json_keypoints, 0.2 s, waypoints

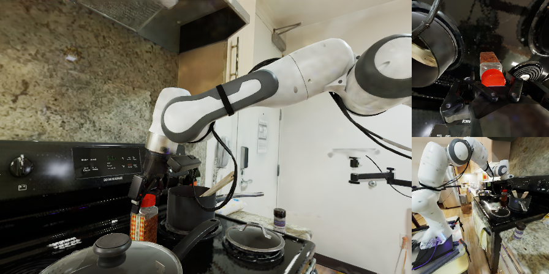R 763 55 98, 22 3 -97, -12 99 0, 88. Camera 349 513 295, 45 -89 2, -89 -45 5
{"arm": {"points": [736.3, 52.1, 215.1, 769.4, 1.9, 98.1, 756.4, 108.9, 98.2]}}

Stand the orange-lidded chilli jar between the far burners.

{"arm": {"points": [715.8, 50.0, 269.1, 747.5, 0.1, 151.7, 734.7, 107.0, 152.1]}}
